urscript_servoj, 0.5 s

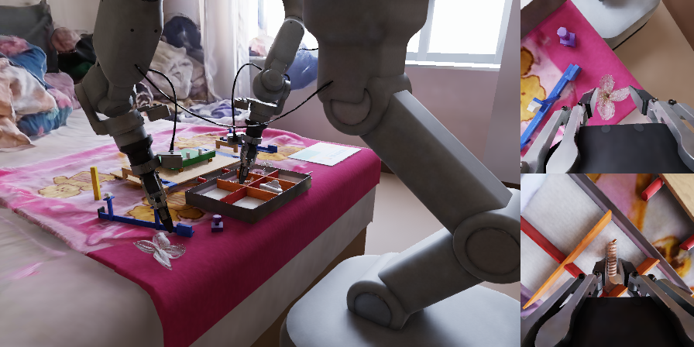R joints -160 -80 75 100 120 -13 36, 335 58 25, 17 20 -97, 75 -66 0, 24. L joints -21 -3 96 -96 8 -26 56, 190 456 75, -24 -16 -96, -83 54 12, 56. Camera -461 948 466, 59 -73 -33, -78 -63 0
servoj([-2.7946, -1.3878, 1.3074, 1.7437, 2.0962, -0.2275, 0.6269]) # right
rq_move(194) # right
servoj([-0.3656, -0.0470, 1.6839, -1.6837, 0.1346, -0.4482, 0.9806]) # left
rq_move(114) # left

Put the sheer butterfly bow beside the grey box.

servoj([-2.7269, -1.3575, 1.3285, 1.8283, 2.1337, -0.2410, 0.6557]) # right
rq_move(190) # right
servoj([-0.3348, -0.0303, 1.7146, -1.7920, 0.3040, -0.3214, 0.8834]) # left
rq_move(113) # left
